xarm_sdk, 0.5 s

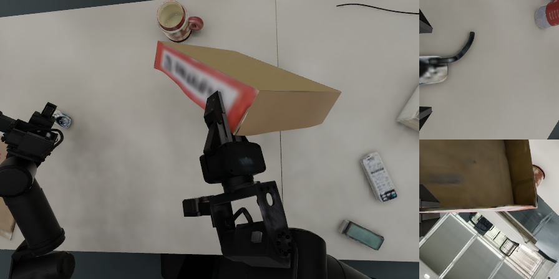R 492 -164 371, 93 23 -29, 6 68 73, 7. L 499 424 71, 34 51 -79, 84 -55 0, 84. Camera 447 -197 739, -3 13 -99, -2 -99 -13
right.set_servo_cartesian([491.7, -163.9, 370.7, 111.4, 38.0, 117.5])
right.set_gripper_position(56)
left.set_servo_cartesian([498.7, 423.7, 71.0, 179.8, -37.8, 56.7])
left.set_gripper_position(671)

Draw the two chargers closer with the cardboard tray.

right.set_servo_cartesian([478.8, -141.5, 347.1, 106.4, 6.6, 118.7])
right.set_gripper_position(0)
left.set_servo_cartesian([498.7, 423.7, 71.1, 179.8, -37.8, 56.8])
left.set_gripper_position(676)
